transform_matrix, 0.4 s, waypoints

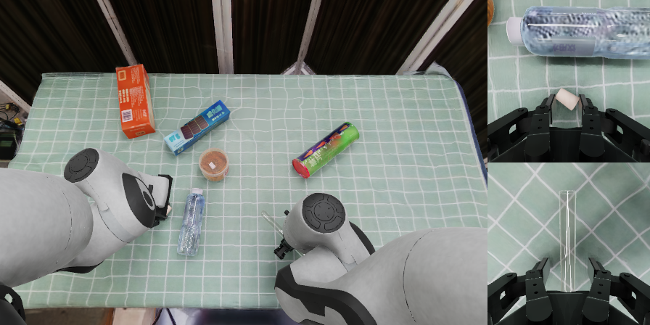R 339 -127 24, 0 0 -100, -74 68 0, 48. L 402 220 24, 0 -20 -98, -100 3 -1, 29. Camera 226 5 835, 37 0 -93, 5 -100 2
right matrix: -0.677 -0.736 -0.003 0.339 -0.736 0.677 -0.003 -0.127 0.004 0.000 -1.000 0.024; gripper: 0.048
left matrix: -0.035 -0.999 -0.001 0.402 -0.979 0.034 -0.200 0.220 0.200 -0.006 -0.980 0.024; gripper: 0.029

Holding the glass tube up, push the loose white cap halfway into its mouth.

right matrix: -0.668 -0.744 -0.001 0.340 -0.744 0.668 0.004 -0.127 -0.002 0.003 -1.000 0.024
left matrix: -0.044 -0.999 -0.005 0.401 -0.977 0.044 -0.208 0.222 0.208 -0.005 -0.978 0.023; gripper: 0.000
